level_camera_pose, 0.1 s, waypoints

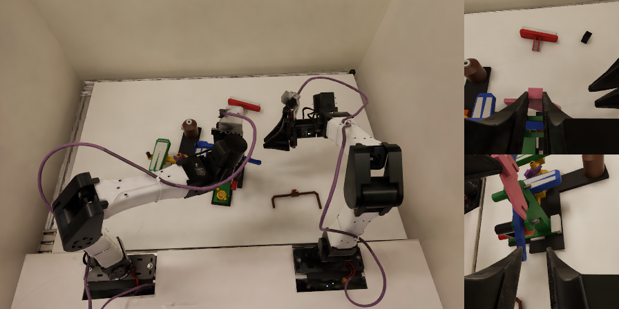R 101 775 502, -98 19 5, 13 39 91, 27. L -4 714 487, 15 26 96, 99 -3 -15, 15. Camera 945, -1 86 51, 100 1 0
R525694376402519505513539591027 L499679372515526596599497485015

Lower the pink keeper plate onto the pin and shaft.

L499683372514526595599498486000
